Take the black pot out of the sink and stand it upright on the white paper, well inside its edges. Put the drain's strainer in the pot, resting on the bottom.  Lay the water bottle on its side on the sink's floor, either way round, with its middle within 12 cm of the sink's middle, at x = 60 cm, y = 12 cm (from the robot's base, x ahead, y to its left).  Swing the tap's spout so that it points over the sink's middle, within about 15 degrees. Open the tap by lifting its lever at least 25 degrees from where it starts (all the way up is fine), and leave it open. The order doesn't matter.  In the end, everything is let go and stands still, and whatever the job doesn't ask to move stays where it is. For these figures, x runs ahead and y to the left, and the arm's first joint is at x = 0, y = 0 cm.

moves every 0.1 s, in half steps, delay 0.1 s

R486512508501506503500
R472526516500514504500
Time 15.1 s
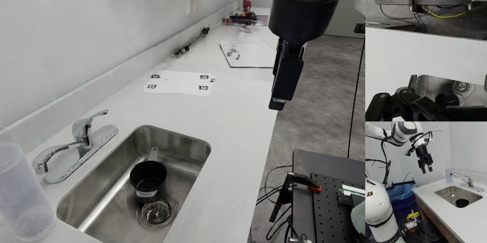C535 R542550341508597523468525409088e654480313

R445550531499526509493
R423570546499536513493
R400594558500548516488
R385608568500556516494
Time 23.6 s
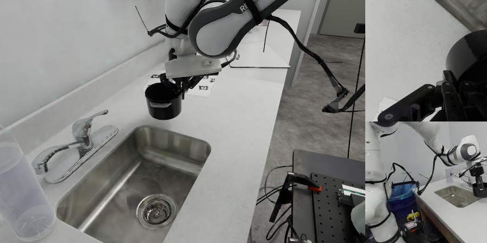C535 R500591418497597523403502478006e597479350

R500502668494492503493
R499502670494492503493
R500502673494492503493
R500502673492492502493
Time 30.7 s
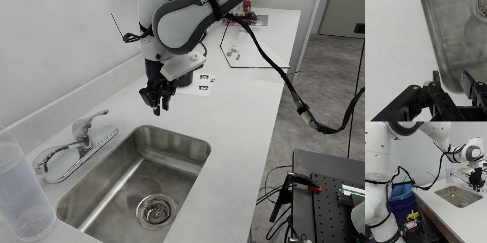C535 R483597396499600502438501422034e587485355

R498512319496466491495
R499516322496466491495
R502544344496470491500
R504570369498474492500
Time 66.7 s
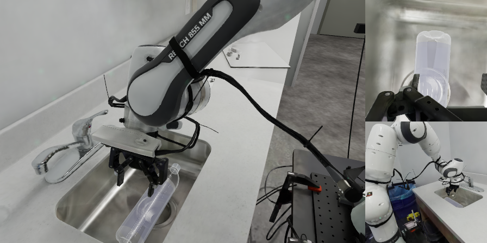C535 R470619343484594470406494533081e574490345

R513466530536450509486
R506470533537446512493
R500468537539444516487
R496464539540442518492
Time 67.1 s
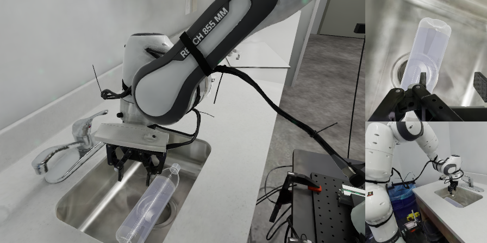C535 R470615347484597481401486508066e577488343

R497462537540442518484
R497460537540442518490
R498458536540442518485
R498458536540440518490
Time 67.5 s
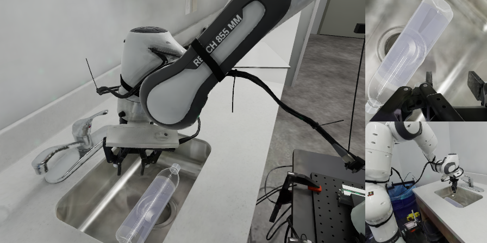C535 R466612353478597494406477473050e578487342

R498458536540440518484
R498458536540440518492
R499458534540440518485
R499458534538440517492
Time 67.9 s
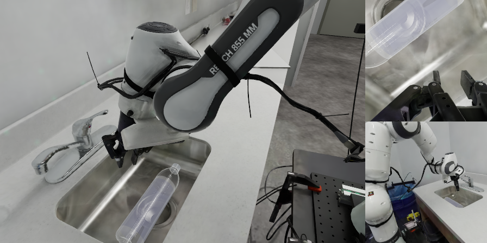C535 R464608357470595502419476446033e580486342

R497458533538440517486
R497458533538442517492
R498458536540442518487
R499458534540440518492
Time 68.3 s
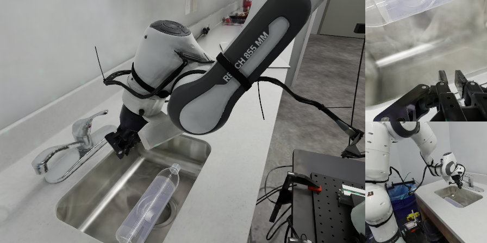C535 R461605362460591509440481422017e581485342

R499458530537442516488
R500460528534446517493
R500458521529454514492
R501460514525462512500
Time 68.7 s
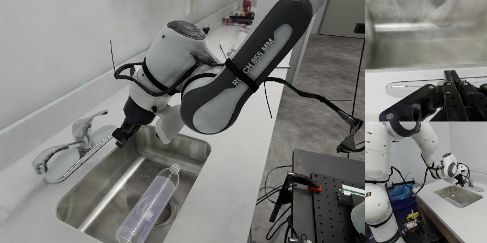C535 R459601368450586511465492407003e582485345

R495442509518472508500
R489426507513480505500
R483416509510488503500
R480414514508494502500
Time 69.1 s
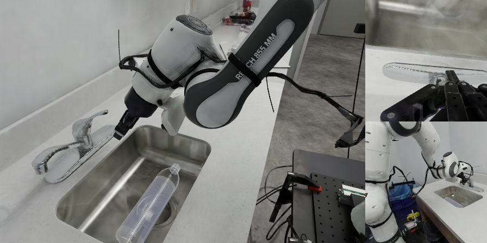C535 R456594370444582510478498402000e585484347

R478420515505496499500
R473428515
R467434518
R463440520
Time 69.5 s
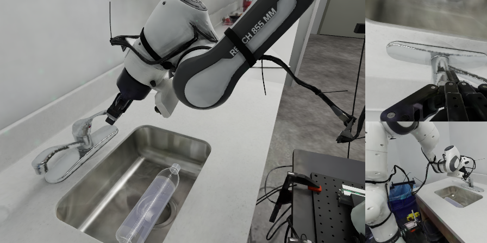C535 R453586373444582511479499402000e587483348

R458444524
R450448527
R445456528
R443462527
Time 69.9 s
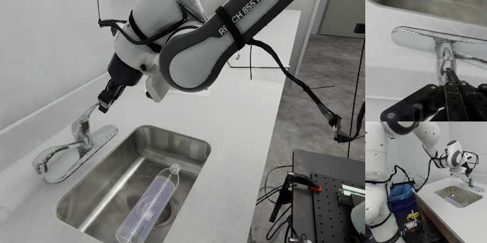C535 R449579376445583511479500402000e587483348

R453474517
R466482511
R477488503
R484490500
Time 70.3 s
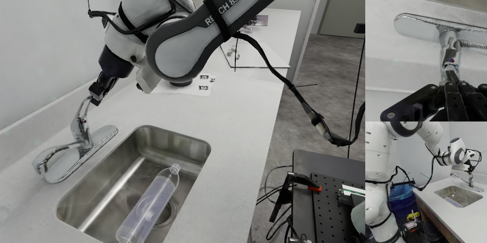C535 R444577379445582511479500402000e585485350

R487488499
R488488497
R489488498
R492490498
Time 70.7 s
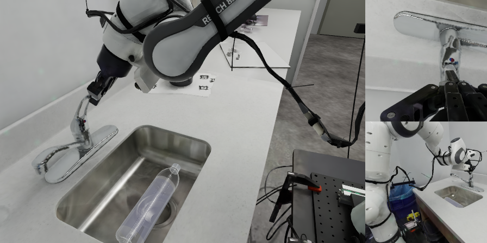C535 R443576379445583511480500402000e584485350

R496494500
hold
hold
hold
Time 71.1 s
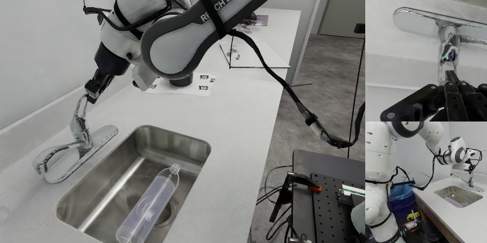C535 R442575379444582511480500402000e584485350

hold
R519494495
R538488490
R546482469500498496500
R553476452501496491500
R532478419501494482500
R510480395501490475500
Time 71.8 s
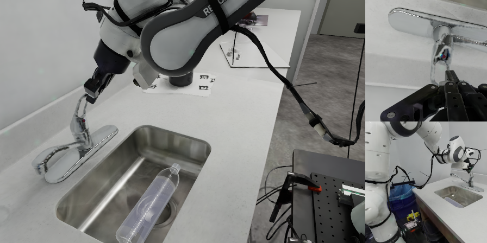C535 R443573373446584509483499401000e585484348

R479480368499488469500
R451480352497488466500
R432482353498488464500
R421490360499490465500
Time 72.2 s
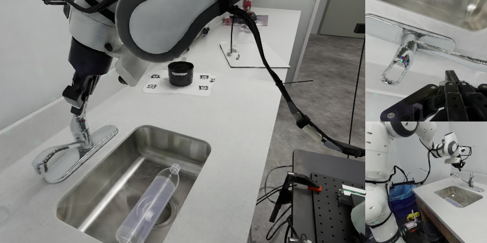C535 R441569353458591503492500400000e583485344

R413504395498494471500
R408514424500496477500
R402536469501502487499
R401550501502506492500
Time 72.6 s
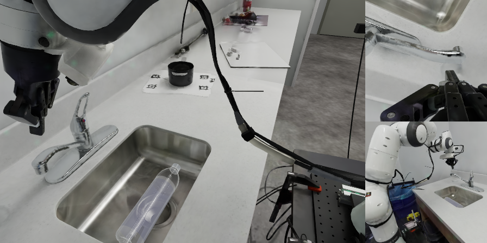C535 R430567333473596498501499400000e568495342

R421578517502508497500
R445594519504508498500
R473588515505508499500
R490570510506508501500
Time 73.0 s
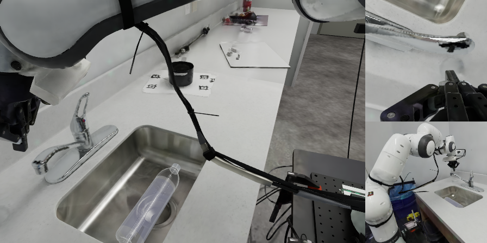C535 R422579334476597497500497400000e559506343

R510536506507506504500
R530514504507508504500
R555504504508508502500
R578498508509510501500
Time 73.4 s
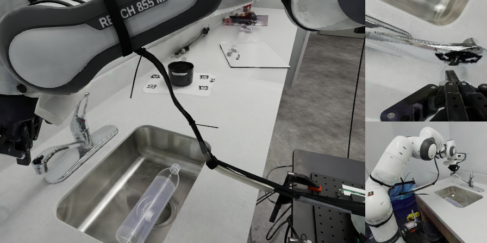C535 R422584333475597496501496400000e558507343

R608494516509512501500
R632494523507516500500
R650496533507516500500
R664500543505518499500
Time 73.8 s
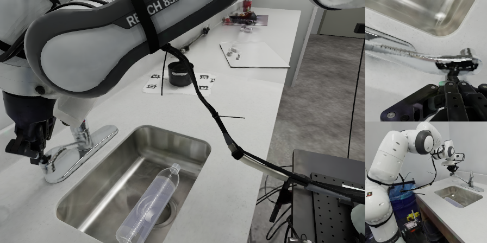C535 R430584333474596498499498400000e565499344

R666502556505518499500
R666504568505520499500
R658504579505518499500
R647504585505516499500
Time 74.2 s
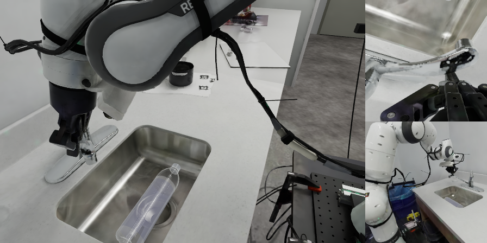C535 R446583339474597499493498400000e577488343

R625504579505514499500
R605504570505510499500
R577504547505508499500
R558504528504506500500
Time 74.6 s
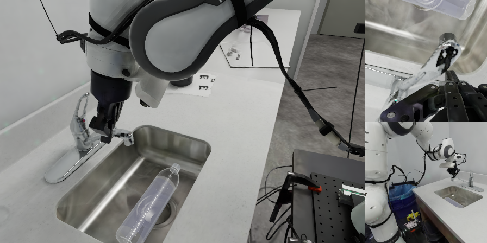C535 R460583350475597501488498401000e587481342

R542504515
R535504511
R532504512
R530502512
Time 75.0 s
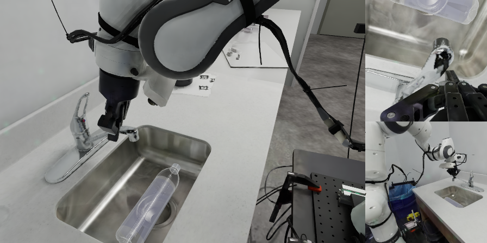C535 R462583351475597502487498401000e589480341

R528502511
R524502511
R515504506
R506504501
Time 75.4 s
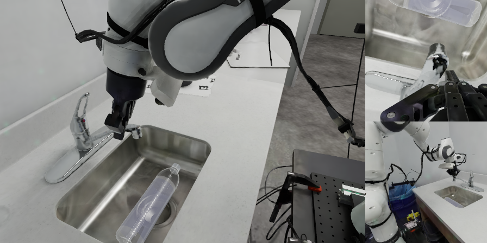C535 R465583352474597503486500401000e592479340

R500502500
R496502500
R494502499
R494500499
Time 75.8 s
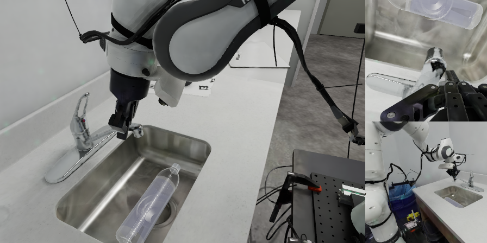C535 R466583352475597504486500401000e593478340

R494500499
R494502499
R494502499
R494500499
R494500499
R488486489
R483470477
R493440464500500500518
R508416449499500497518
R540386442499500497540
R566364441500500496540
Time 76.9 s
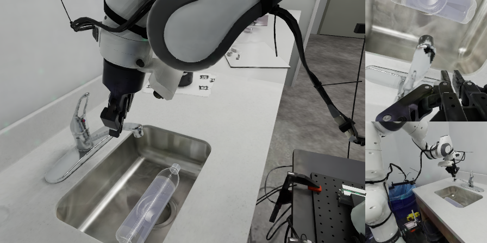C535 R464577349473596503486499401016e595478338

R580364449502500497540
R586374455504498498540
R575406465504498498540
R566436473502496497540
